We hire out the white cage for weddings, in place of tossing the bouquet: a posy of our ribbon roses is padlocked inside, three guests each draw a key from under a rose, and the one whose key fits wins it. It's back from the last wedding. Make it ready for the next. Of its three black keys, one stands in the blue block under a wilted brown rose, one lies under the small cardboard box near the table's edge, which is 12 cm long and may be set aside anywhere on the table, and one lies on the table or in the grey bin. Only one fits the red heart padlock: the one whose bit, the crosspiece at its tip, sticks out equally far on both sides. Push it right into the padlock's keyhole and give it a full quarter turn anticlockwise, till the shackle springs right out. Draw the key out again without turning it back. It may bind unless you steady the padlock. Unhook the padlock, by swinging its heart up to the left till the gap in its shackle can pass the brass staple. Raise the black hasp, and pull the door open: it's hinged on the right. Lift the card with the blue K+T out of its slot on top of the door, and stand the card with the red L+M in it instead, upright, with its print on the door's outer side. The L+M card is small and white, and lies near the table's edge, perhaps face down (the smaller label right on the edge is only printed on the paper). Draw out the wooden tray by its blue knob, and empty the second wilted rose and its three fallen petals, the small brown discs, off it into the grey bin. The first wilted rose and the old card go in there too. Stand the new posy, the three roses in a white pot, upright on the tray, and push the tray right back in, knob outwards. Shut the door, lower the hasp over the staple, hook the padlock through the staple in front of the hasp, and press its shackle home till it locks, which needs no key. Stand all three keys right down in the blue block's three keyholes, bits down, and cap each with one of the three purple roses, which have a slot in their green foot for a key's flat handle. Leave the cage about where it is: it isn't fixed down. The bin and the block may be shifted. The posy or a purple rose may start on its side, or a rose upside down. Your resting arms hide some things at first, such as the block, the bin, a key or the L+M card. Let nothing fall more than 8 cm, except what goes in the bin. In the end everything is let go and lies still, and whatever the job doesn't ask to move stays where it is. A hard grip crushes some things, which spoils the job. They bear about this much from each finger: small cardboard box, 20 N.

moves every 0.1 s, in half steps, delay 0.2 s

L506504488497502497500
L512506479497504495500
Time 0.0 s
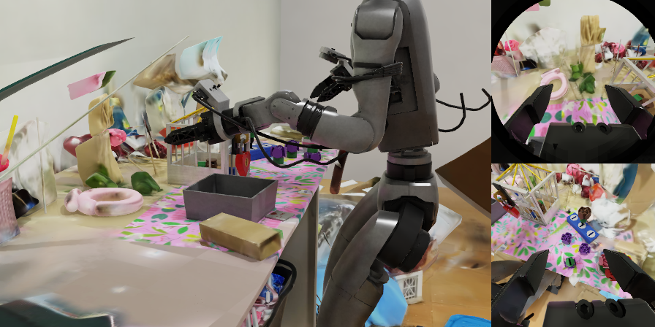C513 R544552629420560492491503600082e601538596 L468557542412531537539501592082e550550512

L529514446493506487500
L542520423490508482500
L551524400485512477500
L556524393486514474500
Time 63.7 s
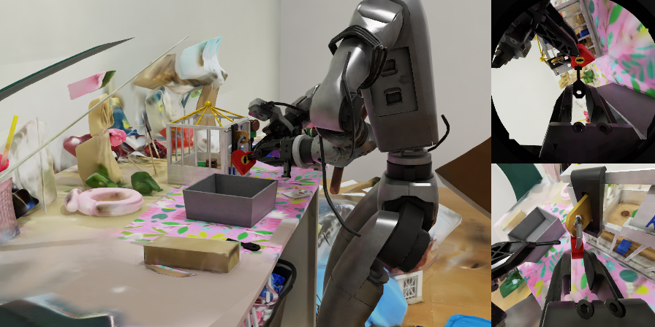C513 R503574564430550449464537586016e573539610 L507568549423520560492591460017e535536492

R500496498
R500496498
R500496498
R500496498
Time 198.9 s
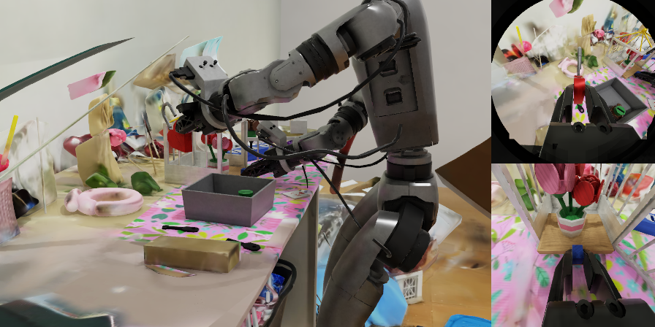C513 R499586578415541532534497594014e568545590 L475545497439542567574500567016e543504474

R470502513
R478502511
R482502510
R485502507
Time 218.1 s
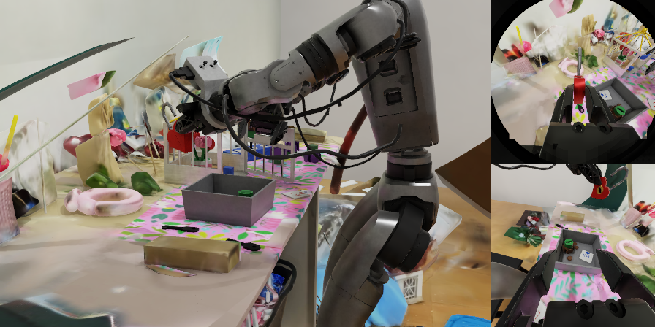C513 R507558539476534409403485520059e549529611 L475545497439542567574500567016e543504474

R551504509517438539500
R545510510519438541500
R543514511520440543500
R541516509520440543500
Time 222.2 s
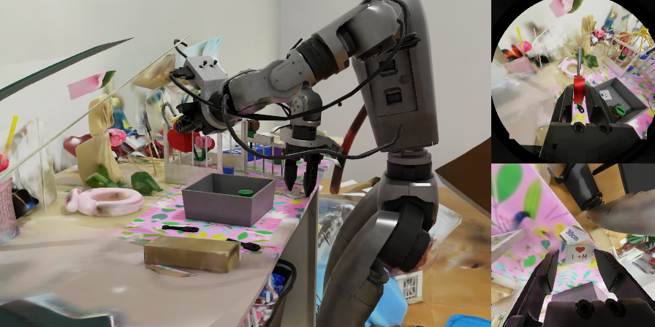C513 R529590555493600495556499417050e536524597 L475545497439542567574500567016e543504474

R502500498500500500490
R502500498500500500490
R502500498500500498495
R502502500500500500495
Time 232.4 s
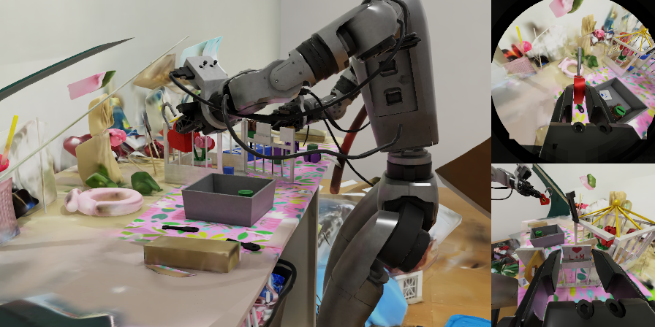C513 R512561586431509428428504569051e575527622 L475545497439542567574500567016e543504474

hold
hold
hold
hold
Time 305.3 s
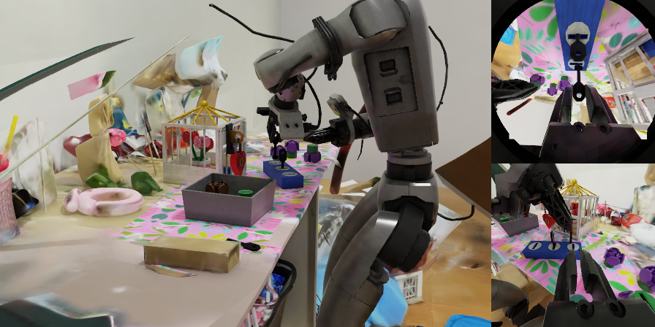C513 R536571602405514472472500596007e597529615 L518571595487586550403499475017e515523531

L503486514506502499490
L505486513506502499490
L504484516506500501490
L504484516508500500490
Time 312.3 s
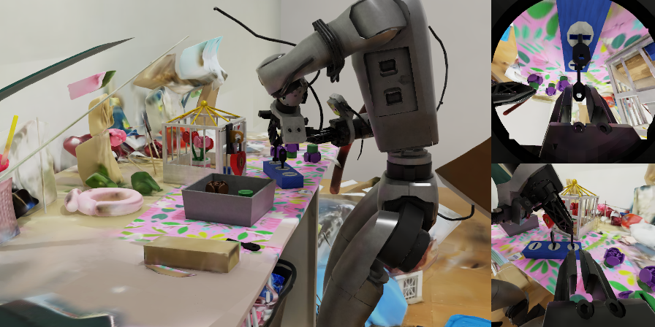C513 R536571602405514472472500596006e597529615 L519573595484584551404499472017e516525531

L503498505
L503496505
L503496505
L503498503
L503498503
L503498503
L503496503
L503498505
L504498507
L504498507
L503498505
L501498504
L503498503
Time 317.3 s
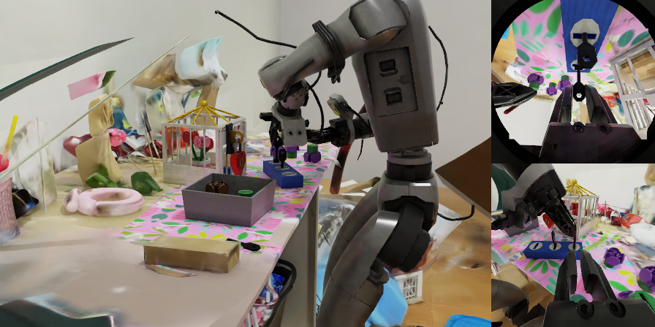C513 R536571602405514472472500596006e597529615 L519574597484583553404499473017e517526531

L499500494
L499500494
L497500495
L496500493
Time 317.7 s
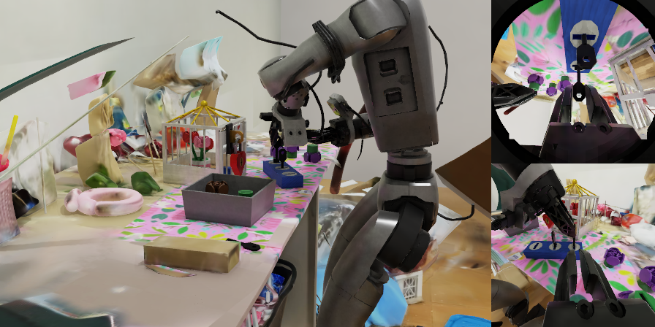C513 R536571602405514472472500596006e597529615 L519574597484583553404498473017e517526531

L499502494
L499502496
L500504498
L500506498
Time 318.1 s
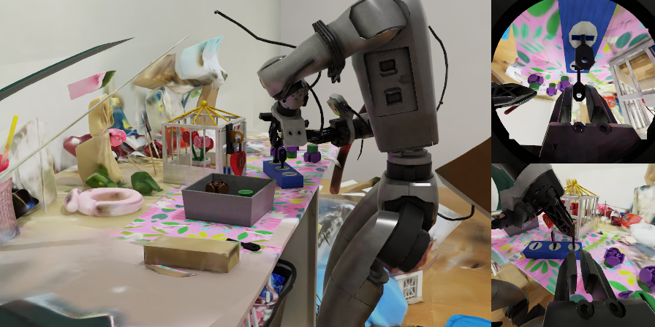C513 R536571602405514472472500596006e597529615 L519574596484583553404499473017e516526531

L500508498
L500510498
L499508496
L499506496
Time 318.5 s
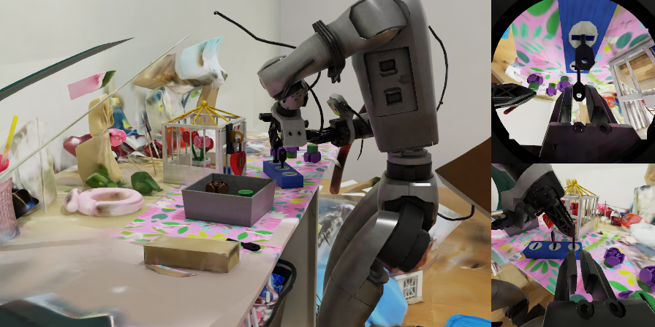C513 R536571602405514472472500596006e597529615 L519574596484583553404499472017e516526531

L499504496
L499504496
L499504496
L499504496
L499502496
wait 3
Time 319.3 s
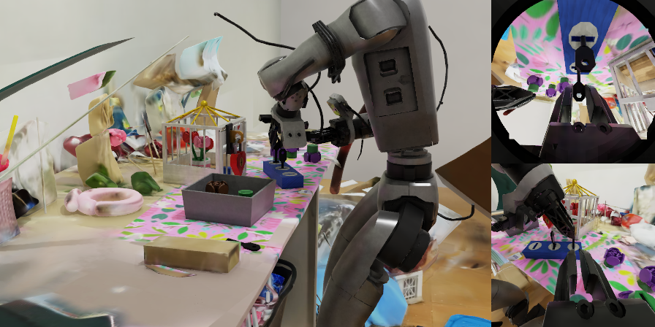C513 R536571602405514472472500596006e597529615 L519575596484583553404499473017e517526531

L500506500
L500512500
L500518498
L500520500
L500516502
L500514502
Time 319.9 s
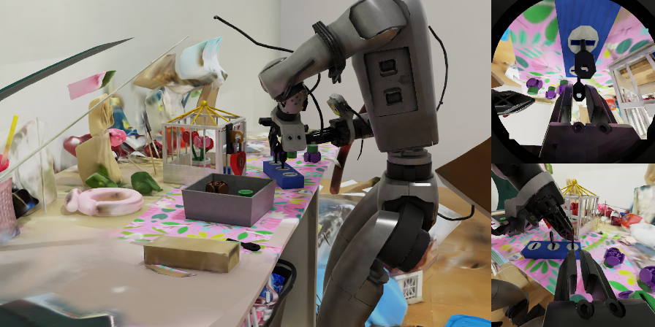C513 R536571602405514472472500596006e597529615 L519577596484584552404499473017e517527531

L500508502
L500504502
hold
hold
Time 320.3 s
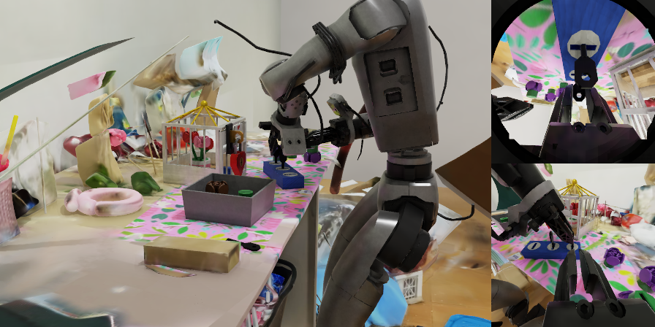C513 R536571602405514472472500596006e597529615 L519579596484584552404499473017e518528531

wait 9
L500504500500500500517
L500504500500500500517
L500502500500500500514
L501498504
L501498504
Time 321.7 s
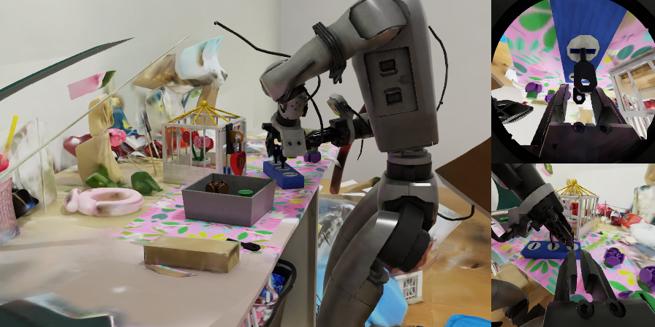C513 R536571602405514472472500596006e597529615 L519580595484584552404499473032e518528531

L501498504
L501498504
L500484502
L500470500
L503442495502498498500
L504422491501494496500
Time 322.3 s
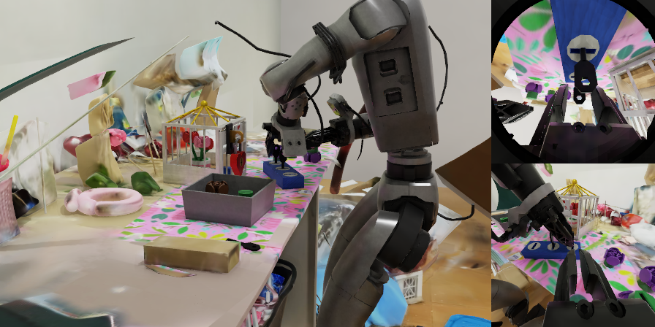C513 R536571602405514472472500596006e597529615 L519579595484584552404498473033e517528531

L505434478499474486489
L507456466497454476489
R503500485500494500500 L504474456499440467489
R506500470500490500500 L502480452500436465495
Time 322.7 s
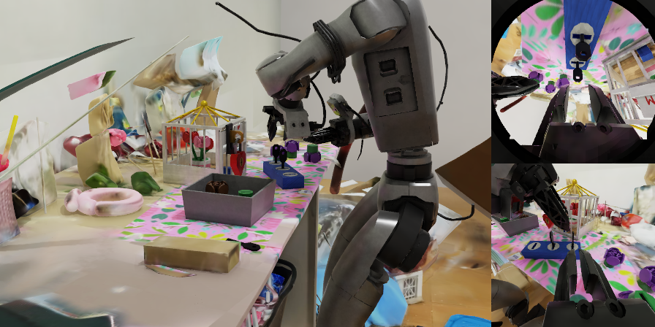C513 R536571602405514472472500596006e597529615 L520569592482585549407501464026e516526528

R511500432500476500500 L498482447504436464500
R517500404500468500500 L498482447509436465500
R518500398500466500500 L495482444511436467500
R518500408500468500500 L495480444513434466500e520516436
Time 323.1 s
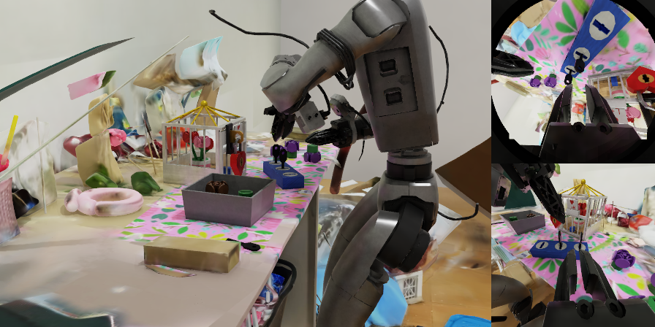C513 R537571595407514465465500594006e597529614 L520568583482589541429517432019e519532520

R512500434500478500500 L495480440515434468500e523508431
R510500453498484500500 L496482437515436468500
R506500472498492500500 L498484437520436469500
R502500483 L494482436522436470500
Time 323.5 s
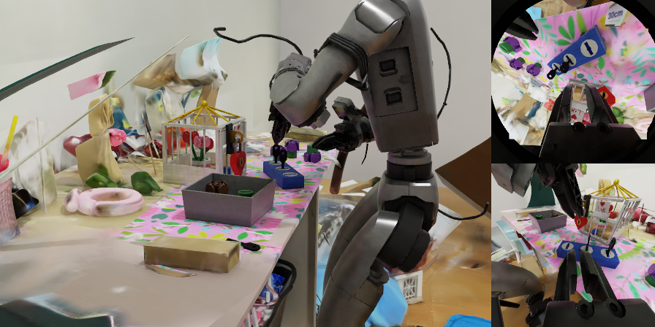C513 R539571582414515451450499587006e598529613 L519566571484590540466533412019e523535508

R500500490 L491482432524436472505
R500498492 L489482433525438474505
R501498494 L486484429527438475500e561466417
R501498494 L486482427529438475500e566454420
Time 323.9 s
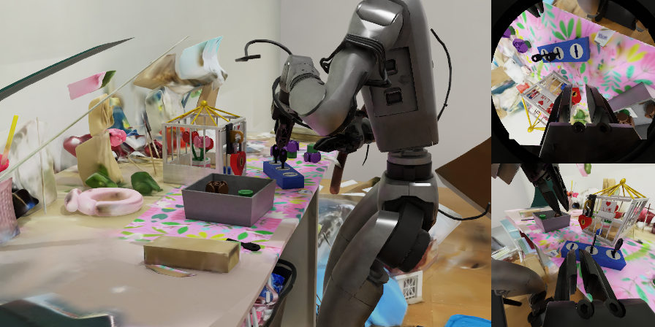C513 R540572580415515449449499586006e598530613 L519566558484589543509545411021e533536494

R501498494 L485484423531438475500
R501498494 L483484426536438476500
R501498494 L479486423536440479500
R501498494 L474486422536440479500
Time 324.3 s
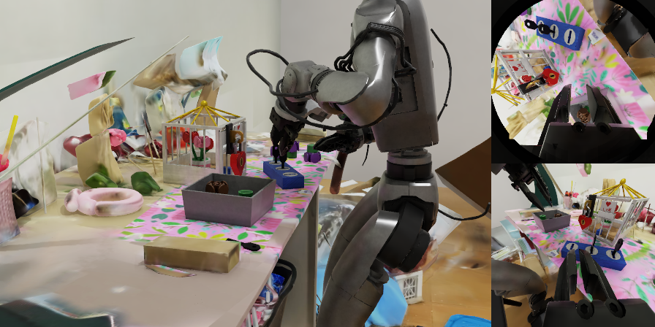C513 R539572580415515449449499586006e598530613 L518565544481585549550551430023e546528481

R501498494 L471488416537442481506
R501498494 L470490414537442481506
R501498494 L473496410539442481505
R501498494 L475500407538444479500
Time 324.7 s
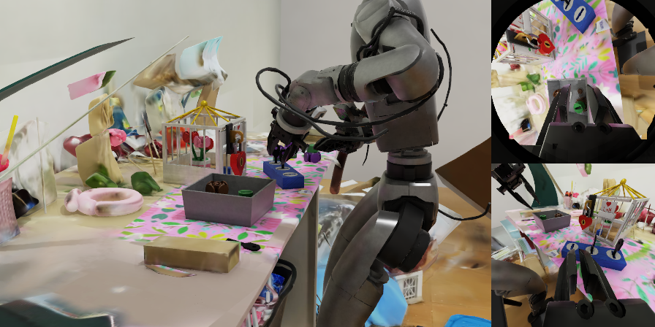C513 R540571580415515449448499586006e598530613 L515566529474578557578552465027e561519474

R501498496 L480508404540444477500
R501498496 L484514401539444475500
L489524398539442475500
L490528394537440475500
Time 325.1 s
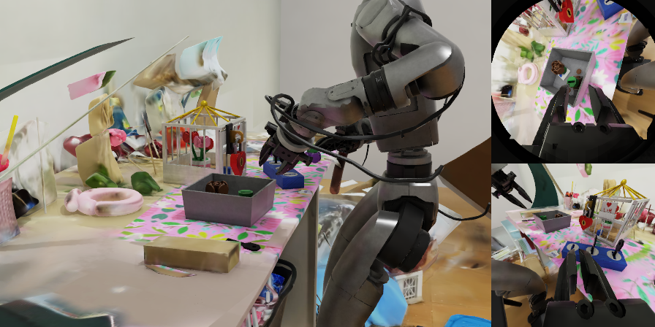C513 R540571580415514449448499586006e598530613 L511567513462568562589544506029e569519475

L490534394536438476505
L494540393535438474505
L499546398531442475500
L503550403527444475500
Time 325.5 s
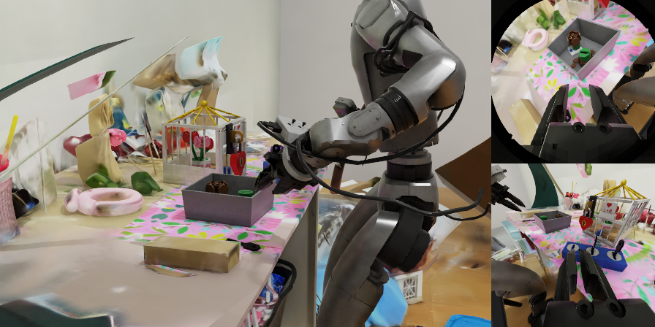C513 R540571580415514449448499585006e598530613 L509572496449560561585526545032e571523477

L508548418522454479500
L511548432518460480500
L513536450511474483500
L514526464506482488500
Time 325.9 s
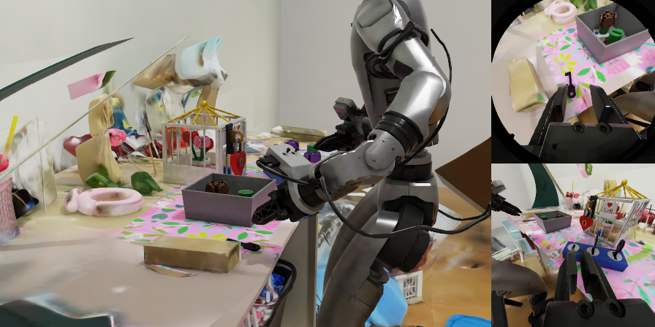C513 R540571580415514448448499585006e598530613 L507580482438557554569507572034e567529480

L514512478502490491500
L510504488501496496500
L506500492
L506500490
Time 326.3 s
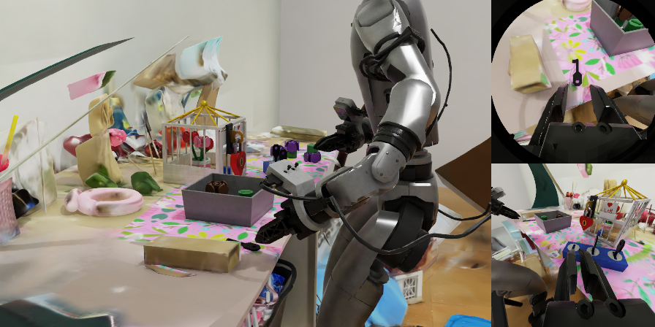C513 R540571580415514448448500585006e598530613 L508584478436558551562500579034e564532481

L506498490
L506498492
L505498493
L505498493
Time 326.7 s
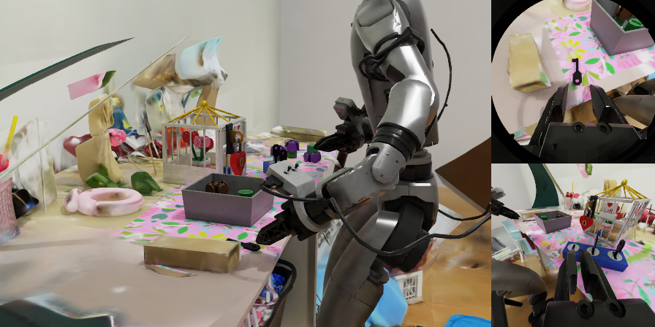C513 R540571580415514448448500585006e598530613 L508585478437558551562499579034e563532481

L505498493
L505498493
L505498493
L506498492
L506498492
L497504497
L490510502500500500500
L485520507
L484526512498502498500
L490524508497502497495
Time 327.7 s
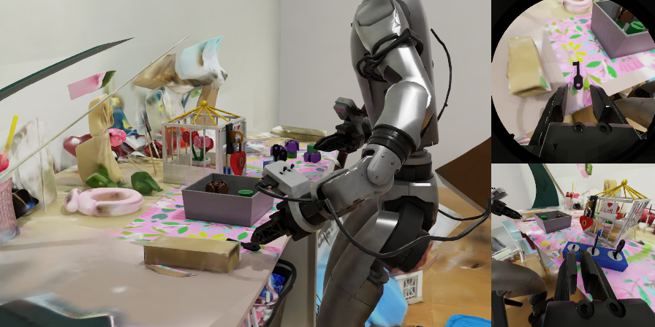C513 R540571579415514448448500585006e598530613 L506585479436557551562499579034e561533482

L495522505497502497495
L500516500
L502514500
L505508497
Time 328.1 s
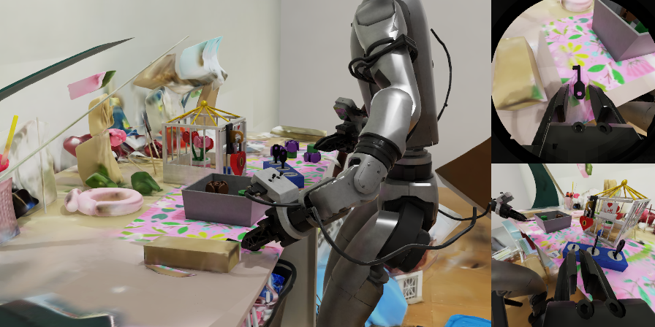C513 R540571579415514448448500585006e598530613 L502588482436556552563499578030e557536484

L507504496
L507502494
L507502494
L509502494
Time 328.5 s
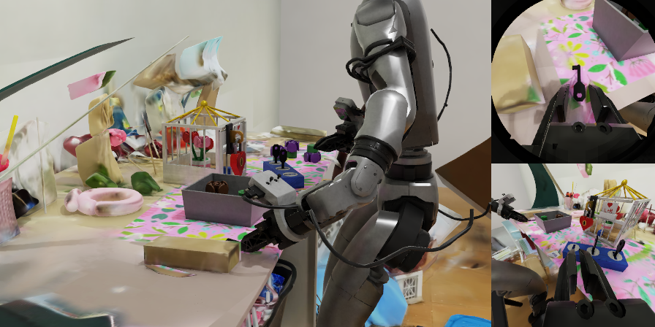C513 R540571579415514448448500585006e598530613 L501589482436556552563499578030e555537485

L509502494
L507502494
L506502492
L508504492
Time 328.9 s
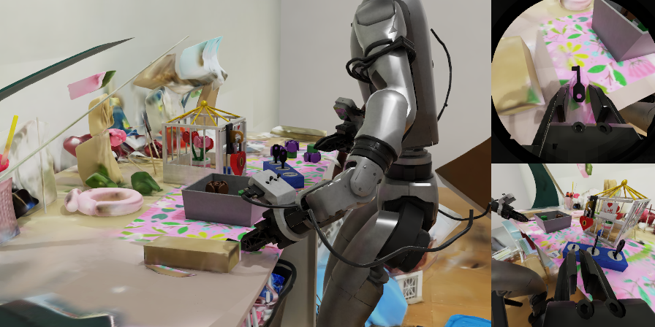C513 R540571579415514448448500585006e598530613 L501589483436556553563499578030e555537485

L507502494
L507502494
L507502494
L507502494
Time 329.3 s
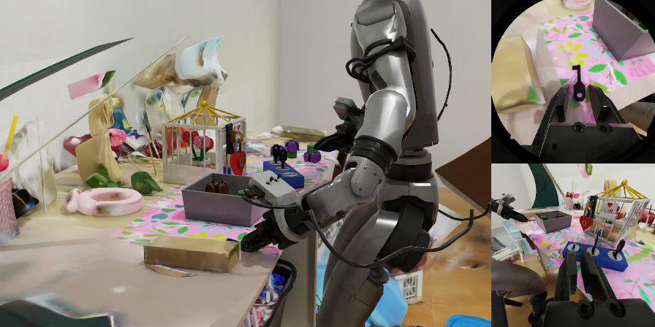C513 R540571579415514448448500585006e598530613 L502589482436556552563499578030e555537485

L509502494
L509502494
L509504494
L509504494497500497470
L510504492497500497470
L509502494499500496483
L509502494497500497483
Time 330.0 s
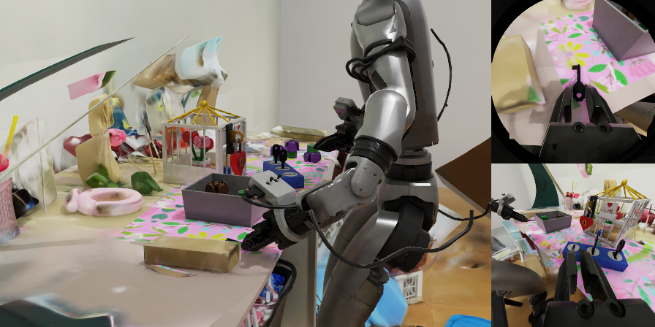C513 R540571579415514448448500585006e598530613 L501589482436556552563499578017e555537485

L511504493497500497483
L507502494
L507502494
L509504494
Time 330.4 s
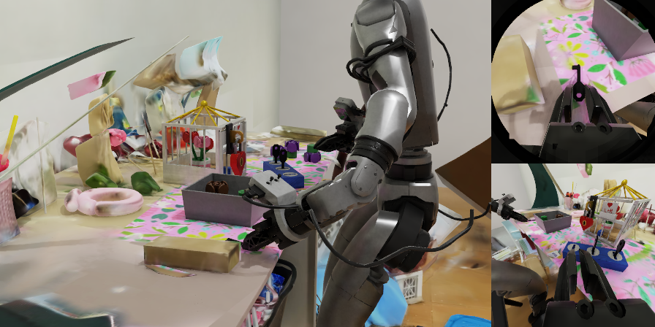C513 R540571579415514448448500585006e598530613 L502589482436556552563499578017e556537485

L509502494
L509502494
L507502494
L506502492
L508502492
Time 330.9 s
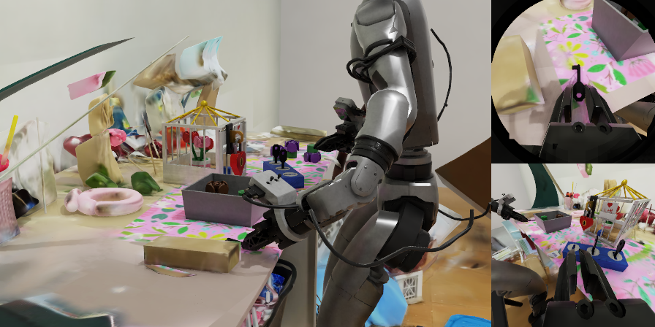C513 R540571579415514448448500585006e598530613 L502589483436556552563499578017e556537485

L508504492
L508504492
L508504492
L509502494
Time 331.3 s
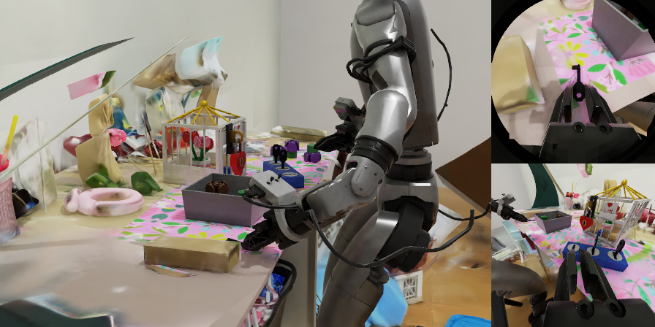C513 R540571579415514448448500585006e598530613 L502589482436556552563500578017e556537485

L509502494
L507502494
L506502492
L508502492
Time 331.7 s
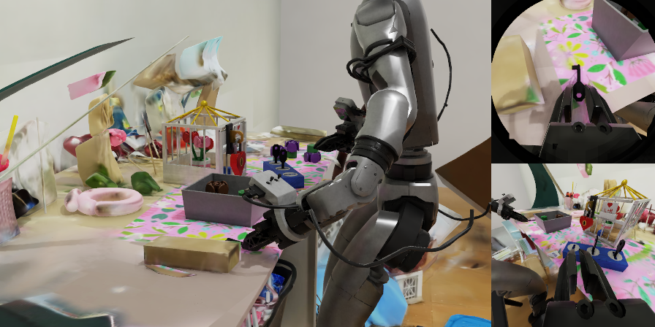C513 R540571579415514448448500585006e598530613 L502589483436556552563499578017e556537485

L508504492
L508502492
L508490492
L509476494
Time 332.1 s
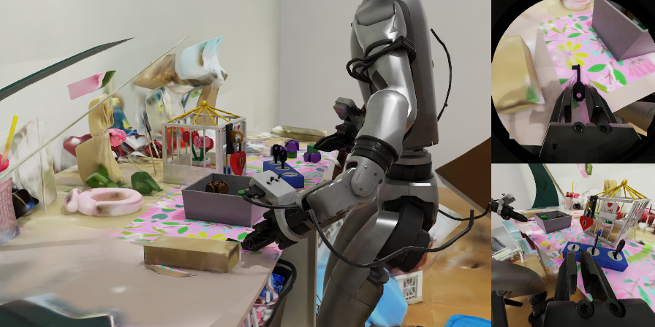C513 R540571579415514448448500585006e598530613 L502589482436556552563500578017e556536484

L504450501496504501490
L496428511495510507490
L499412541486528518490
L501404567479544525490
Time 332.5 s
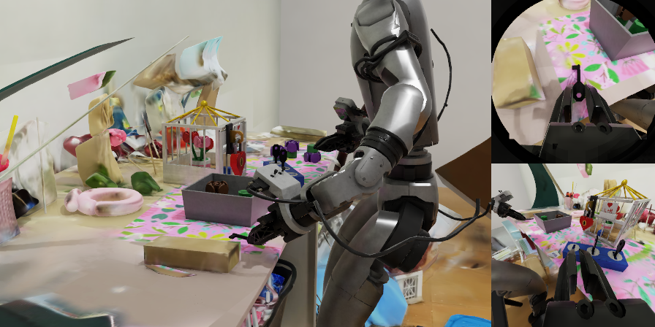C513 R540571579415514448448500585006e598530613 L504585482438558552564500577017e562533482

L503410585472556531490
L504418591470560529490
L509432592468560530490
L509440592467560528490
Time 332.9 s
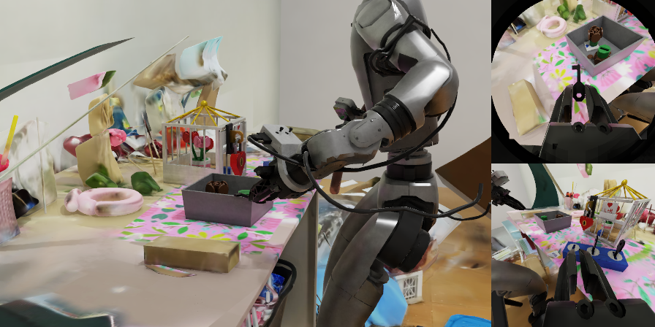C513 R540571579415514448448500585006e598530613 L505571493444558560580518557017e569524477

L508452590465560528490
L510458588463558529490
L512466588463556529490
L513472585463556529490
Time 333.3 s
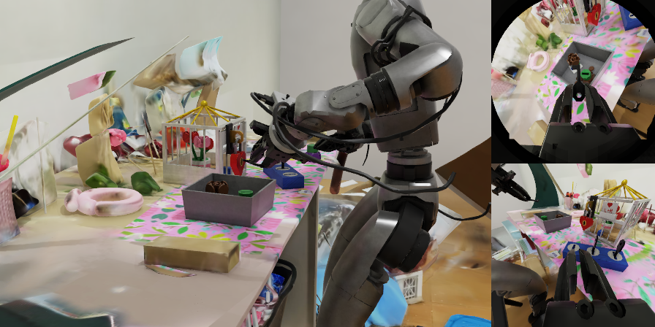C513 R540571579415514448448500585006e598530613 L506562507455561566589538525017e569518474

L513478585461554529490
L513484585463554529490
L515490583463554529490
L516496578463552527490
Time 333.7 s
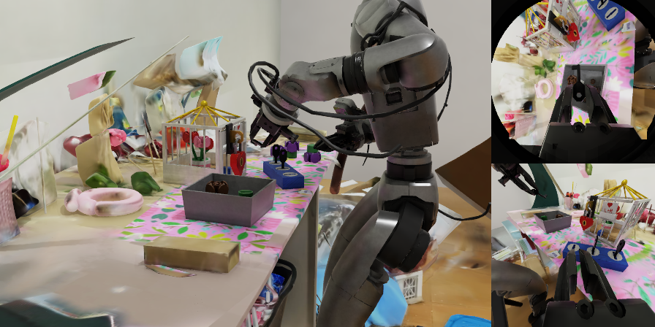C513 R540571579415514448448500585006e598530613 L507556524467569564579557480017e560514473

L517504576463552527490
L520512571463550525490
L527526564462550523490
L534536560459550519490
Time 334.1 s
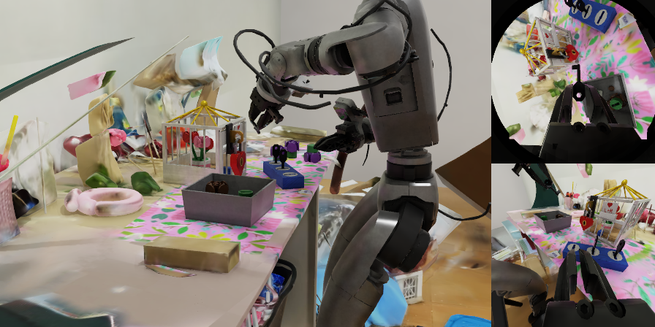C513 R540571579415514448448500585006e598530613 L506551540471575560552565444017e544512475

L531538555458552524490
L524534550459552528490
L518534545460552532490
L516532546462554533490
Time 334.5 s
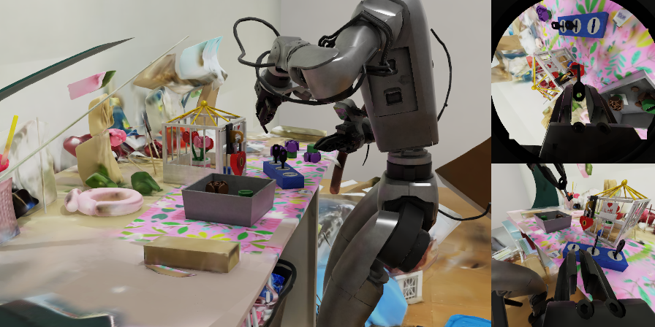C513 R540571579415514448448500585006e598530613 L510552554477581554518558421017e530521485

L516532542467556534490
L515532540469558534490
L516532535473558533490
L518530535475560534490
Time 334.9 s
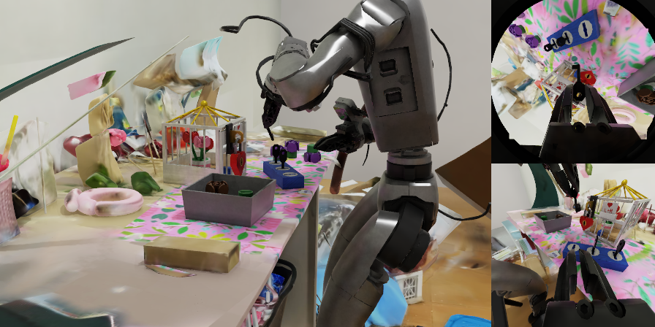C513 R540571579415514448448500585006e598530613 L513556564477585547478542412017e521525497

L520532526479560533490
L522530526483562533490
L525532519487564532490
L528530516489566531490
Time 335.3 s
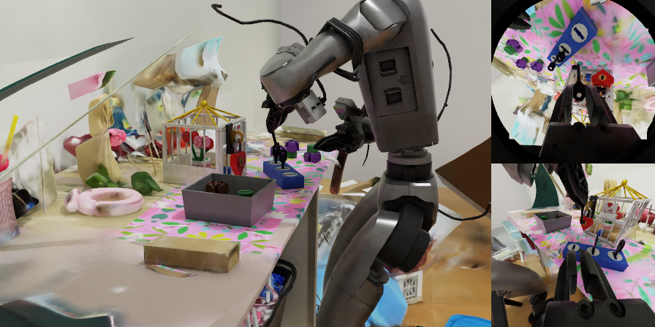C513 R540571579415514448448500585006e598530613 L516561571476586544441523423017e516525506

L530530504492562526490
L530528497495560524490
L526526488500550516490
L523522485501542512490
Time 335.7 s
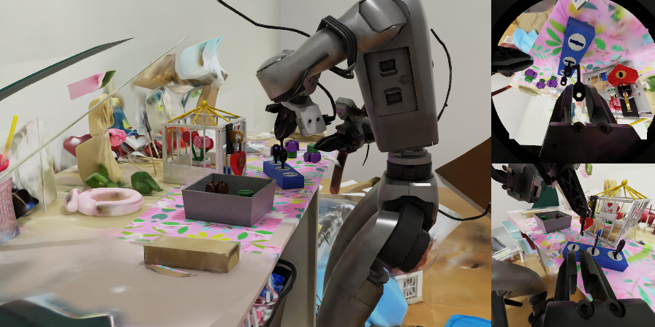C513 R540571579415514448448500585006e598530613 L521565573479585549414508450017e515524509

L517514486502528508490
L516510490501520504490
L509506494500510502490
L505504495
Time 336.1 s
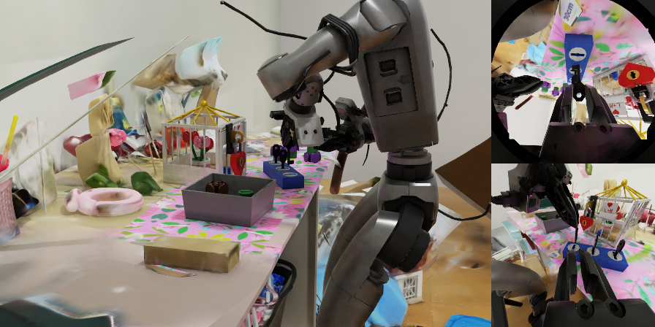C513 R540571579415514448448500585006e598530613 L524569572485583553405502470017e515524507

L503502495
L501502496
hold
hold
